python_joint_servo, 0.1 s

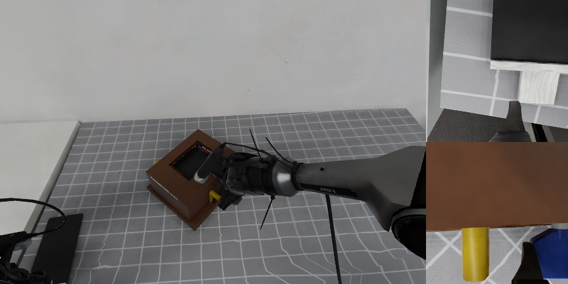R joints 51 117 -74 -35 38 25, 334 -7 54, 42 0 -91, 71 -62 33, 39. L joints 49 76 -21 4 40 34, 91 419 52, -2 0 -100, 17 -99 0, 48. Camera 11 38 597, 66 2 -75, 0 -100 -3
right.servo_j([0.899, 2.050, -1.293, -0.602, 0.667, 0.438])
right.gripper.move(0.039)
left.servo_j([0.863, 1.330, -0.374, 0.071, 0.703, 0.595])
left.gripper.move(0.048)

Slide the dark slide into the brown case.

right.gripper.move(0.000)
left.servo_j([0.874, 1.377, -0.365, 0.070, 0.649, 0.612])
